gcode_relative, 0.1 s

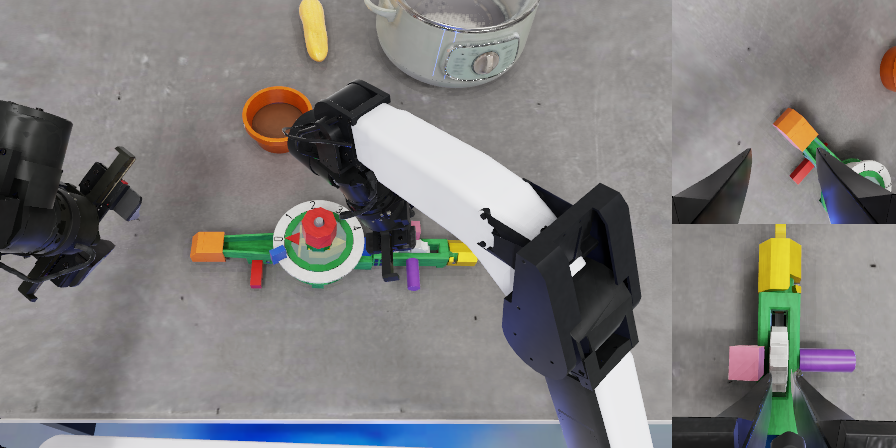R 320 -87 61, 0 -39 -92, -100 -2 1, 11. L 272 233 163, 41 -13 -90, 71 -58 40, 40. Camera 4 -1 706, 46 0 -89, 3 -100 2

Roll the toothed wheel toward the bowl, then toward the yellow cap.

T1 G91 G1 X-0.1 Y-0.7 Z0.5 A-0.1 B0.1 C0.0 S10.1
T2 G91 G1 X0.0 Y0.0 Z0.0 A0.0 B0.0 C0.0 S41.1
